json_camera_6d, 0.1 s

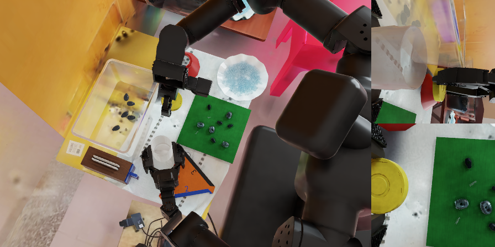R -48 -77 1319, 0 31 95, -26 92 -30, 73. L -85 70 1320, -15 -85 50, 99 -14 5, 71. Camera 1317, 0 -31 -95
{"right": {"position": [-0.048, -0.077, 1.319], "rotation": [0.965, 0.249, -0.081, -0.262, 0.916, -0.304], "gripper": 0.073}, "left": {"position": [-0.085, 0.070, 1.320], "rotation": [-0.029, -0.500, -0.866, 0.989, -0.143, 0.049], "gripper": 0.071}}

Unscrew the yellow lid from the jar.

{"right": {"position": [-0.045, -0.067, 1.353], "rotation": [0.943, 0.318, -0.103, -0.334, 0.895, -0.296], "gripper": 0.033}, "left": {"position": [-0.085, 0.070, 1.320], "rotation": [-0.029, -0.500, -0.865, 0.988, -0.144, 0.050], "gripper": 0.029}}
